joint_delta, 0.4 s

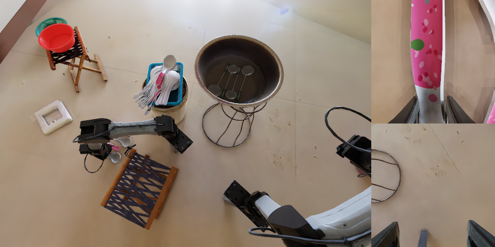R joints -13 77 97 -85 -5 -13, 270 -278 668, 44 -1 -90, 1 -100 2, 59. L joints 139 180 106 -3 1 28, -347 540 34, -16 17 -97, 93 35 -9, 25. Camera -133 11 1169, 25 24 -94, 69 -72 0

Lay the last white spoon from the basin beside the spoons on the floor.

R500500500500500500501 L500500502500498499485
